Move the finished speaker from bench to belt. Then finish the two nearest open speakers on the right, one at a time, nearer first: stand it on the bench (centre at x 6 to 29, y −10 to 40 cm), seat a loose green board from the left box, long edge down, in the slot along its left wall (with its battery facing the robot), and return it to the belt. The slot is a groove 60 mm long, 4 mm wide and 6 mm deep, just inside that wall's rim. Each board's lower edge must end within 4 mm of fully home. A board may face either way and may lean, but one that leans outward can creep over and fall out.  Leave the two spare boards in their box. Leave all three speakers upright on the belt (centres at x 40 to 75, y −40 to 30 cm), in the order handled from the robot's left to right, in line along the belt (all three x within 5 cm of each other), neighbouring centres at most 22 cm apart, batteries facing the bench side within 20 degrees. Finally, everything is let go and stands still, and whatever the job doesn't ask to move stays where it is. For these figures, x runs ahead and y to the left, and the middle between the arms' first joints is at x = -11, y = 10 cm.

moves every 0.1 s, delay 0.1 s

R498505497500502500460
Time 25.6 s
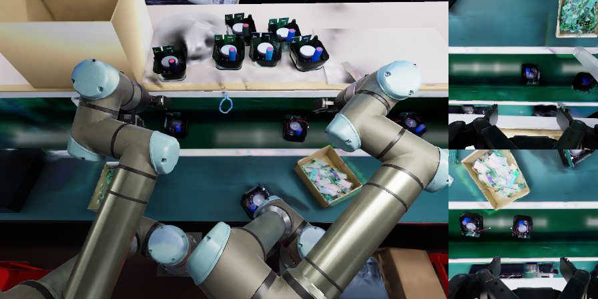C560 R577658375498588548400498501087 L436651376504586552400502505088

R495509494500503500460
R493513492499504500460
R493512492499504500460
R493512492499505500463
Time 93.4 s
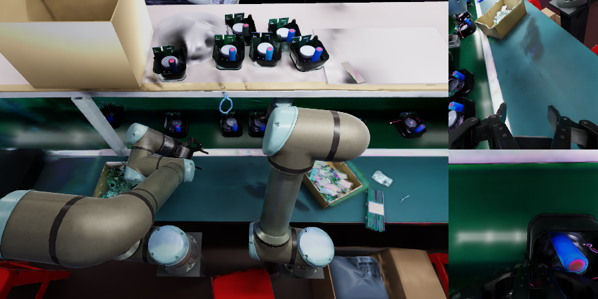C560 R549754433501594534400500503005 L470730368566575505463538415065

R500500500500500500511
hold
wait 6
R500494500502500500500 L499500500501500501500
R500488500504500500500 L497499499502501501500
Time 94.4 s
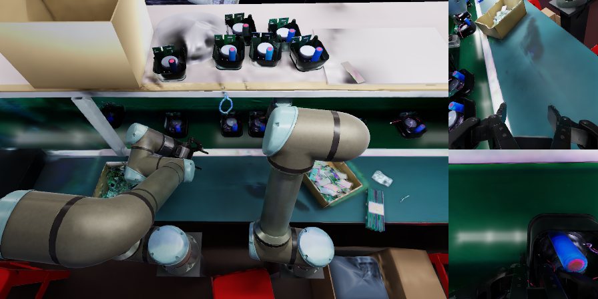C560 R549754433501594534400500503015 L470730368566575505463538415065

R500483499505500500500 L496499499502502501500
R501483499505500500500 L496500499502502501500
R501487499504500500500 L497500500
R501487499506500500500 L496500500502501501500
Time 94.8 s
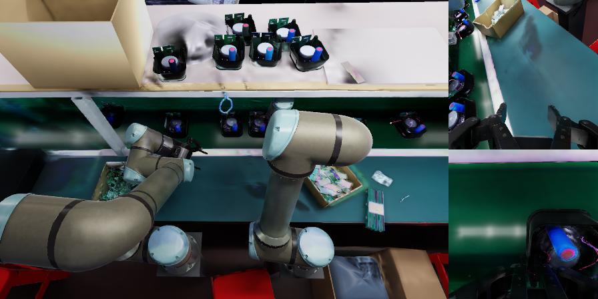C560 R549749433501592540400500503015 L469729367565576506461540417065

R502486498507500500500 L495500499502502501500
R502483498509500499500 L495500498502503501500
R503483498509500499500 L495500499502502501500
R502487498507500500500 L496500500502502501500
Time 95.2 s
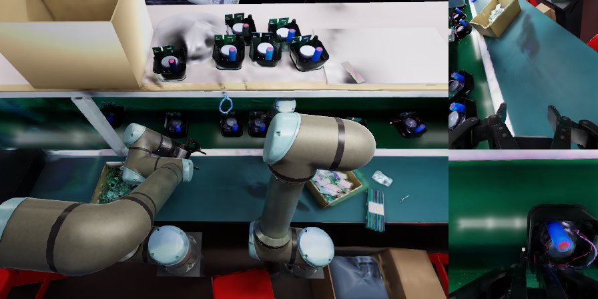C560 R549744432501588548400500503015 L468729367564576506458542419065

R505488497507500500500 L494500500503502501500
R507488497509500500500 L493499499503503502500
R512490496508500499500 L490499499505504502500
R514493496506500500500 L489499498505505503500
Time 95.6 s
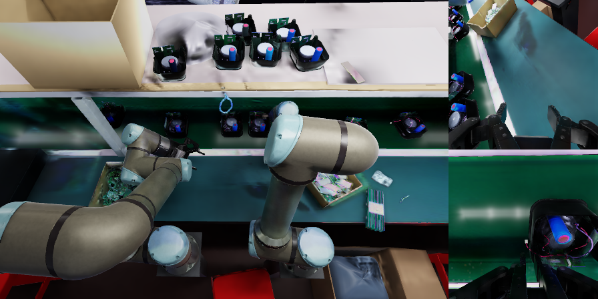C560 R551739432501582557400500503015 L466729367563577507455544422065

R516497497 L488499499506506503500
R516498497 L488499498506506503500
R517500497500501500500 L487499499506506503500
R517500496 L487499498506506503500
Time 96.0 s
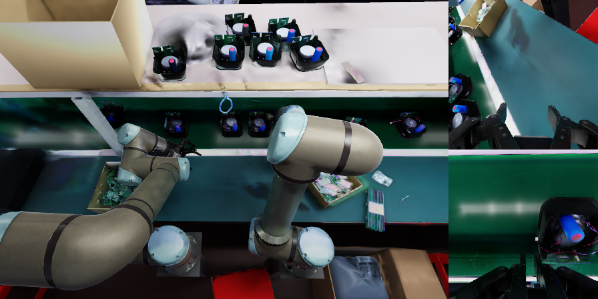C560 R557738431501580560400499503015 L461728366561579508447548430065

R517500497 L487499498506506503500
R517499497 L488499499506506503500
R517500497500501500500 L487499499506507503500
R517500496 L487499499506507503500
